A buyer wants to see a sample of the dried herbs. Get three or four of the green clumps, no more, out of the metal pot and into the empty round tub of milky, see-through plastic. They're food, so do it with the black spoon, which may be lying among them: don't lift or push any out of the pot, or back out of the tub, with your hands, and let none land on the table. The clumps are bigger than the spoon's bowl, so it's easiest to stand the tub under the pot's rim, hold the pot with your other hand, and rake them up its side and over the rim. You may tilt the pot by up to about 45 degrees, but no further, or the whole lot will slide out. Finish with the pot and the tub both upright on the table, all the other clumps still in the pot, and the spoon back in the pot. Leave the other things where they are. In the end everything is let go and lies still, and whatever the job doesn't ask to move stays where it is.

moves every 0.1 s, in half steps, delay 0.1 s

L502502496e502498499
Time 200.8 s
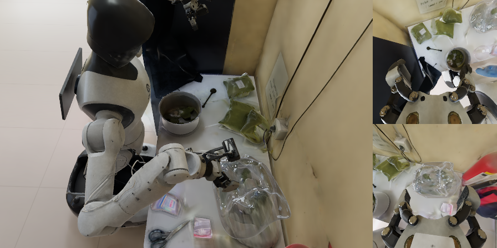C554 R538701341579559515520498402121e430708303 L523670517554582484470501405120e411633539

L513506486494498501500e509494495
L526512469485496502500e520486491
L541518458479492503500e532480487
L553526451475486505500e542476481
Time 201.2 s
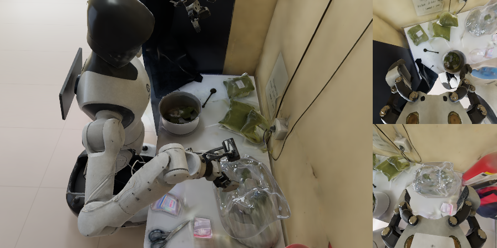C554 R538701341579559515520498402121e430708303 L528672511555580477473490404120e415630537

L563536448473482506500e553472476
L572548448472478507500e563472473
L578562451470472508500e574476472
L583578460472466511500e583480469
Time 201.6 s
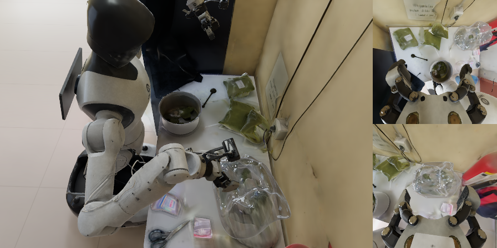C554 R538701341579559515520498402121e430708303 L540679501557576469487471405120e425626533

L582598470475462517500e593484465
L577616481480456518500e599492464
L567634496486452520500e601502463
L550652506492452523500e604512464
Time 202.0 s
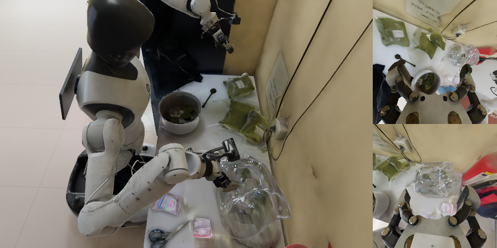C554 R538701341579559515520498402121e430708303 L556699495559576473520454414120e443624526

L530666520499450526500e605522463
L508674526505452529500e601532463
L484676532511454531500e597540463
L462672533513458532500e589546466
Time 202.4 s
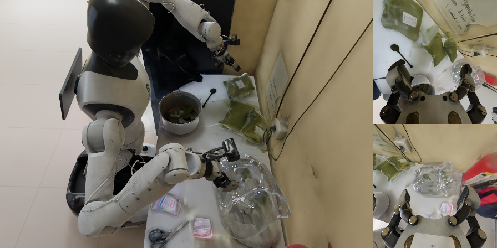C554 R538701341579559515520498402121e430708303 L559736501549587497562463431120e465630518

L442660535516464532500e579550469
L429644533519470533500e569552472
L425624529520474530500e560552475
L426602524519480526500e550548478
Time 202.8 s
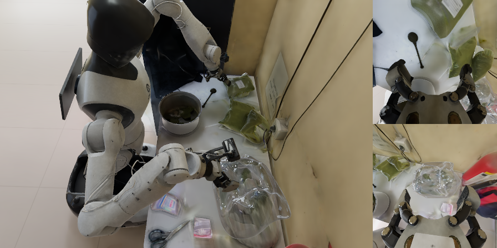C554 R538701341579559515520498402121e430708303 L544764509527595519583487446120e480639512

L435578519515486522500e538540483
L449556511510490517500e527530487
L469532506508494509500e516518491
L489512501e507508496
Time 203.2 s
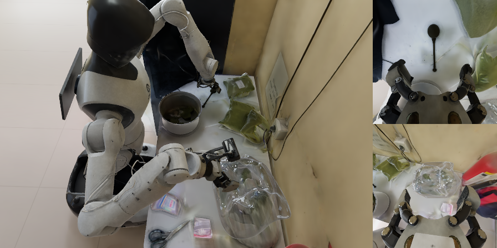C554 R538701341579559515520498402121e430708303 L533775512514595529588501453120e486645509

hold
hold
hold
hold
L499512498498500501475
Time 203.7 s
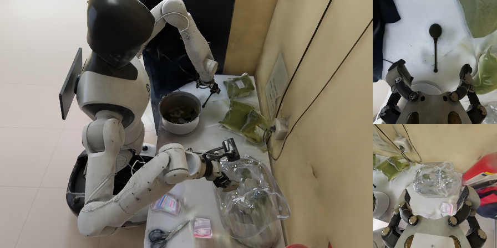C554 R538701341579559515520498402121e430708303 L532776512513595529588502453120e487646509

L501524497498500501475
L503528498500500500460
L503528498500500500473
L503528498500500500461
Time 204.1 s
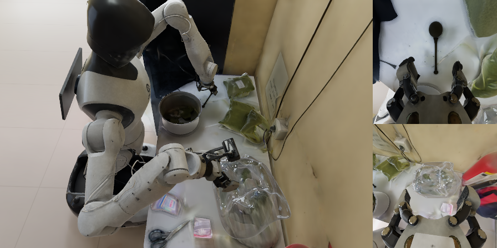C554 R538701341579559515520498402121e430708303 L532781512513595528588502453074e489649509

L502528499500500500473
L502532499500500500471
L502532499500500500483
L502524499500500500491
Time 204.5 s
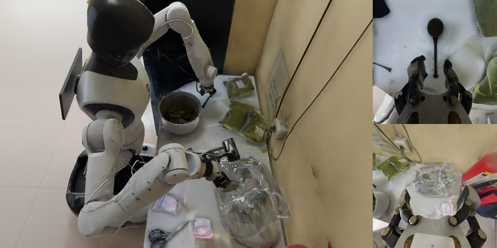C554 R538701341579559515520498402121e430708303 L532787512512595529588503453035e491654508

L503518498499500498492
L504516500501500497494
L503516501
L502512499
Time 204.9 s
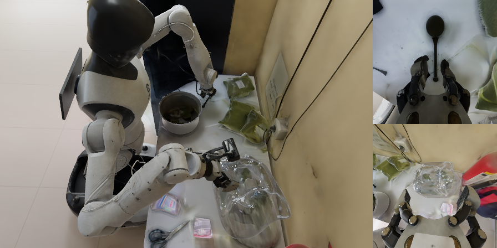C554 R538701341579559515520498402121e430708303 L532791512513595529588502453028e493657507

L502510499
L502510499
L502510499
L504510500
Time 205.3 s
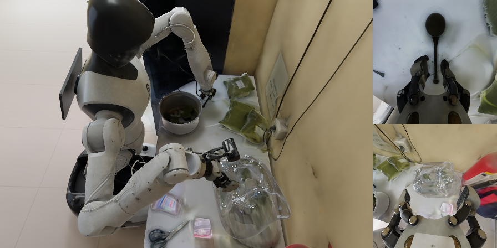C554 R538701341579559515520498402121e430708303 L532793512513595529588502453028e494658507

L504506500
hold
hold
hold
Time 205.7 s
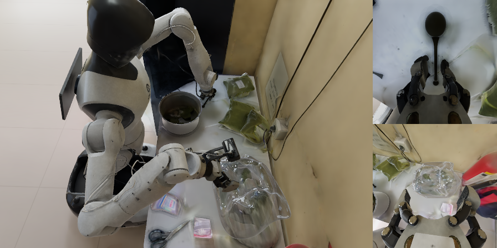C554 R538701341579559515520498402121e430708303 L533794512513595529588502453028e494659507

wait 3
L500502500
L500504500
L500506500
L500506500
L500506500
L500500500
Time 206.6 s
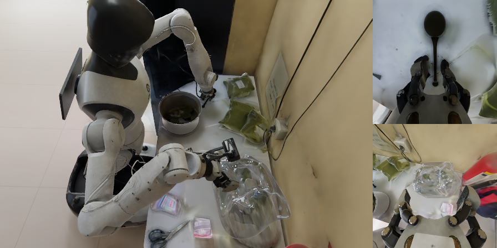C554 R538701341579559515520498402121e430708303 L533794512513595529588502453028e495660507

L500500500
hold
hold
L500500500500500500472
L500498500498500501472
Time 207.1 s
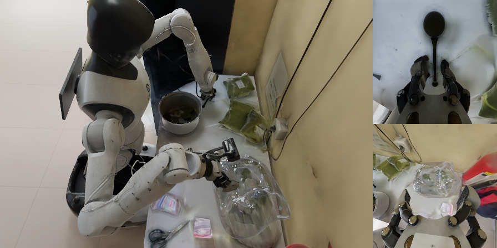C554 R538701341579559515520498402121e430708303 L533794512514595529588502453016e494659507

L499466498498502501485
L499432498500504500488
L502400492502512499488
L499388487500518500488
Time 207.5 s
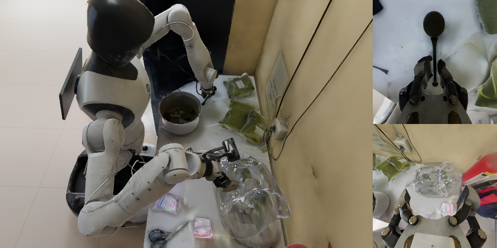C554 R538701341579559515520498402121e430708303 L532783510514595528586503449012e489651508

L499380482499522498490
L499380482501522497490
L499380482501522497490
L500380479499522498490
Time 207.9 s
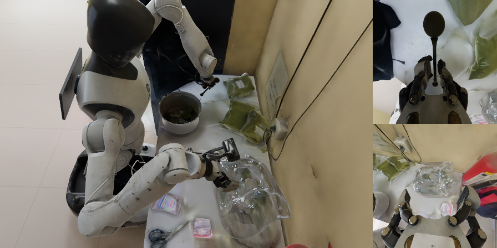C554 R538701341579559515520498402121e430708303 L532760507518595526576503435012e478636509

L502426487498512497490
L504474495
L496500500
hold
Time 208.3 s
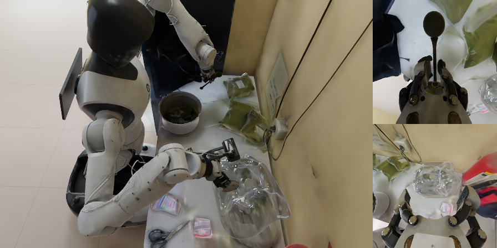C554 R538701341579559515520498402121e430708303 L533751506520595524573502431012e471630511

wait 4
L502500496e502500499
L510500485499508498490e504502495
L518502467498518497490e507504492
L524504445497526495490e512506489
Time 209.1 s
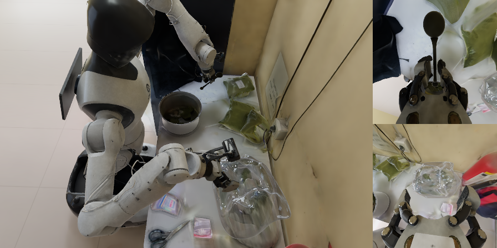C554 R538701341579559515520498402121e430708303 L535751503523595522568500427012e472630510

L526504425495534496490e516508484
L525506407494542494490e517508481
L523506390494550494490e519510477
L511508374493556495490e521512476
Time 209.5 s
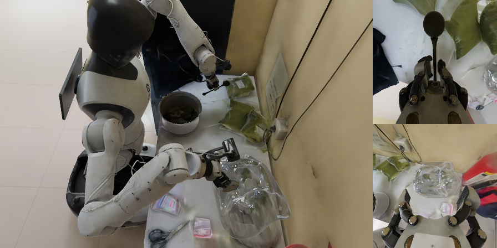C554 R538701341579559515520498402121e430708303 L542751485533594510543495410012e475632507

L500508359491562496490e522514474
L484510350490568499490e524516473
L469510345491572500490e524520470
L451510346494574501490e526522469
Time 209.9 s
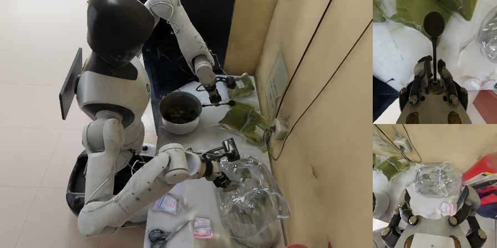C554 R538701341579559515520498402121e430708303 L542753455535593487495488401013e479635501

L432508348494576501490e525522467
L417508354495578503490e523524468
L407506369498580504490e523526468
L399504383498580504490e522526469
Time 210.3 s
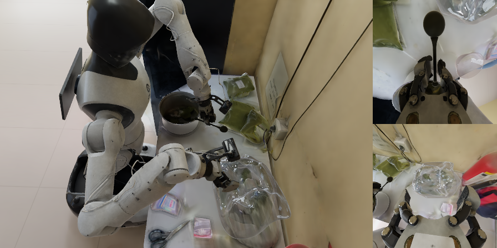C554 R538701341579559515520498402121e430708303 L528754424520593468441486421013e484639495

L396504398498578501490e519526469
L400502414501574497490e519526469
L404500428502570496490e518526471
L412498439502568496490e516526472
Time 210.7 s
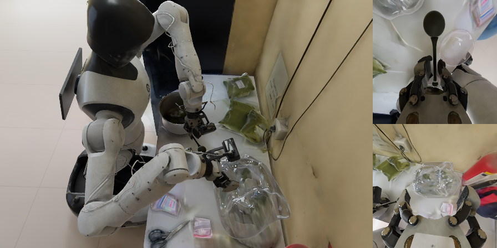C554 R538701341579559515520498402121e430708303 L508755405502593464407488464013e487644489

L424498451501562495490e513524474
L436496460501556490490e512522477
L446494466503550489490e511522480
L455494470502542492490e510520481
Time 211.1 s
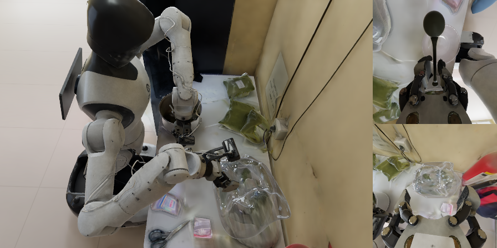C554 R538701341579559515520498402121e430708303 L495754396494594467400496506013e489649484

L466494476501534493490e507516484
L476496482501528493490e505512488
L483496487501520493490e504510491
L490496490500510496490e501506495
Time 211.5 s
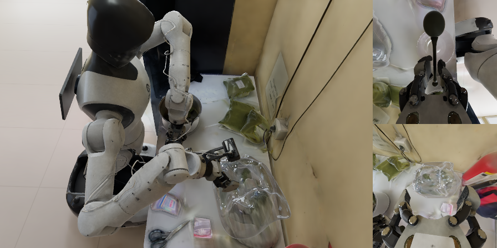C554 R538701341579559515520498402121e430708303 L490753392493595470404502527013e491651482

L494498494e501504497
L496500498
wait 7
L500530500
L500560500498500501490
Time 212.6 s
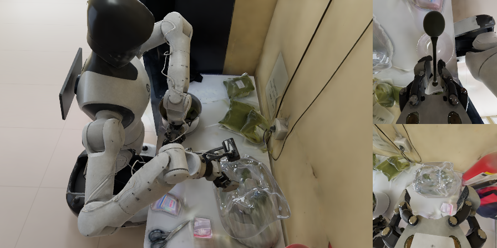C554 R538701341579559515520498402121e430708303 L489754390494595469404503528012e491653481

L498562504
L499562505
L499568503498500501490
L498560504
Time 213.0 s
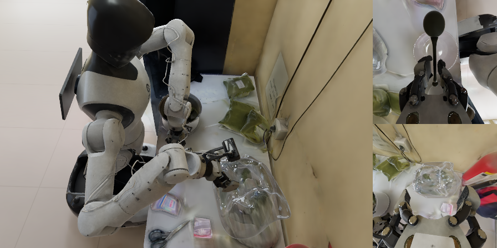C554 R538701341579559515520498402121e430708303 L489767390493594468404503529012e494659478

L499548503
L501544502
L500536504
L499526503
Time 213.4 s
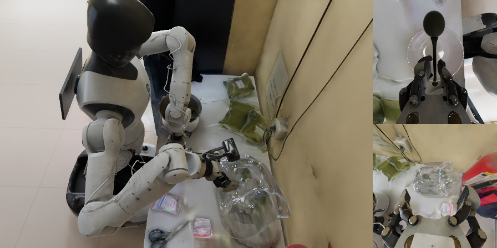C554 R538701341579559515520498402121e430708303 L489776391492594468404502529012e495665476

L503512501498498501518e506518506
L501506502498498501518e505512509
L500500500498498501514
hold
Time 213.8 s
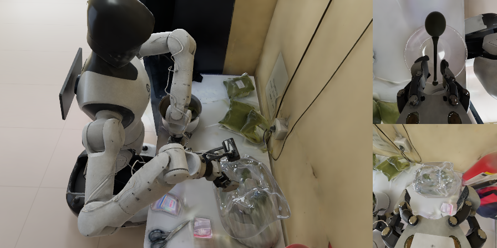C554 R538701341579559515520498402121e430708303 L489777391492594467404502528028e496667476

hold
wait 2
L501470502
L502440503
L507414508499502498509
